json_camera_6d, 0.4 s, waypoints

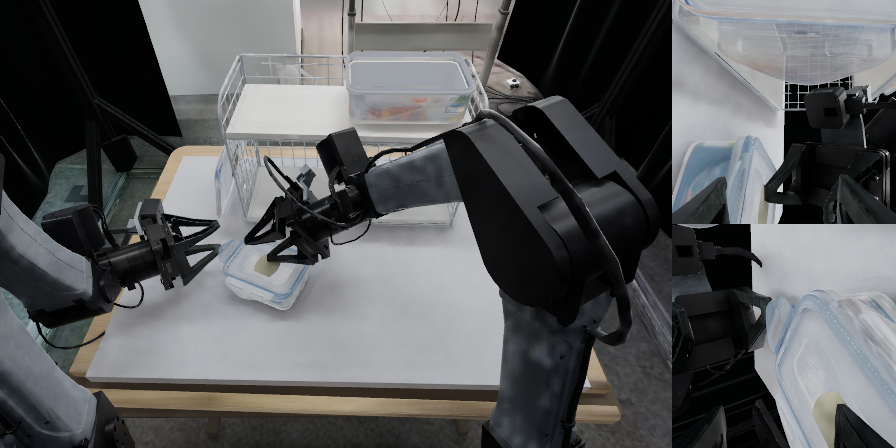R -112 34 611, -87 38 30, 48 54 70, 53. L -199 23 628, 84 -30 45, 14 -68 -72, 55. Camera 565, 0 -66 -75
{"right": {"position": [-0.112, 0.034, 0.611], "rotation": [-0.104, -0.752, 0.651, 0.478, 0.537, 0.695], "gripper": 0.053}, "left": {"position": [-0.199, 0.023, 0.628], "rotation": [-0.522, -0.667, 0.531, 0.138, -0.681, -0.719], "gripper": 0.055}}

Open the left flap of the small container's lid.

{"right": {"position": [-0.105, 0.059, 0.626], "rotation": [-0.083, -0.711, 0.698, 0.538, 0.557, 0.632], "gripper": 0.054}, "left": {"position": [-0.208, 0.016, 0.633], "rotation": [-0.615, -0.606, 0.505, 0.163, -0.724, -0.670], "gripper": 0.054}}
